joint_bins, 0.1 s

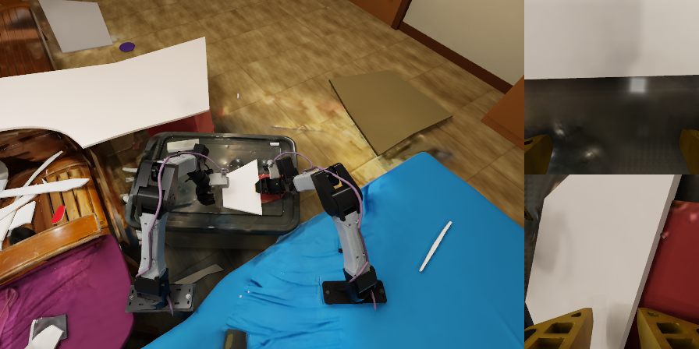R joints 25 133 75 6 -32 22, 424 -15 478, 24 69 -68, 33 -72 -61, 30. L joints -11 132 88 -42 14 72, 415 187 471, 2 -25 -97, -99 -11 1, 85. Camera -163 15 1471, 55 -4 -83, -3 -100 2

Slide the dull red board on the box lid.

128 128 128 128 128 128 81 128 128 128 128 128 128 228
